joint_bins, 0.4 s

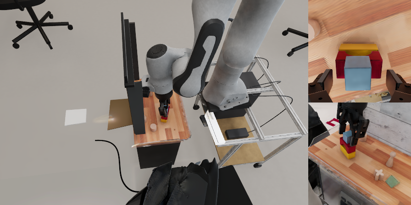R joints -30 -3 46 -171 22 160 -31, 269 65 80, -15 5 -99, -34 -94 0, 65. Camera 396 537 819, -8 -57 -82, -99 14 1

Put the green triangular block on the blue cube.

135 73 107 133 141 68 103 195
